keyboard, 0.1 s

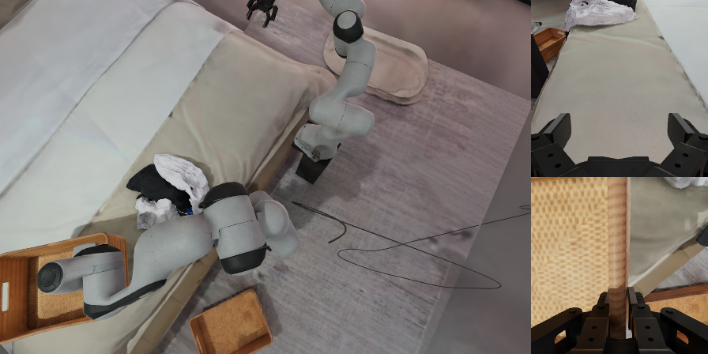R -539 1001 -85, -7 100 -4, 97 7 22, 10. L -44 1037 1031, -47 51 -72, -82 4 57, 85. Camera 1735, 0 97 25, 100 0 0

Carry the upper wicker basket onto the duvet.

R> a8 r1 w28 e6 x10
